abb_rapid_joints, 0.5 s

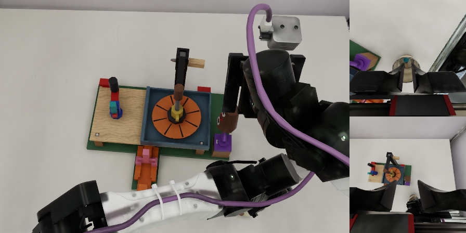R joints 42 78 91 -51 34 25, 318 -137 319, 85 2 -53, 0 -100 -3, 65. L joints -71 123 100 -29 -5 -8, 186 -197 77, 28 -54 -79, -88 -48 2, 22. Camera -12 22 863, 44 -4 -90, -1 -100 4
T_ROB_R: MoveAbsJ [41.9,78.4,91.3,-51.3,34.2,25.3], vmax, fine, tool0;
T_ROB_R: g_MoveTo 65.1;
T_ROB_L: MoveAbsJ [-70.9,123.5,100.2,-29.4,-5.3,-7.8], vmax, fine, tool0;
T_ROB_L: g_MoveTo 22.3;

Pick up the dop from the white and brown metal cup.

T_ROB_R: g_MoveTo 66.7;
T_ROB_L: MoveAbsJ [-70.8,123.9,99.9,-28.5,-5.9,-7.9], vmax, fine, tool0;
T_ROB_L: g_MoveTo 21.5;
